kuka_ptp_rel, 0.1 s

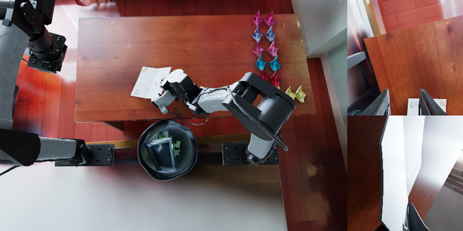R joints 50 113 42 31 3 -95, 291 22 66, 52 55 -65, 36 55 75, 8. L joints -4 89 89 -89 -12 -83, 266 329 284, 3 21 -98, 98 -18 0, 29. Camera 2 3 867, 18 -3 -98, -1 -100 3

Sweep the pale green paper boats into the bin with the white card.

R: PTP_REL {A1 -0.13, A2 0.38, A3 -0.33, A4 0.57, A5 -0.03, A6 -0.26}
R: GRIP(0.0)
L: GRIP(29.8)
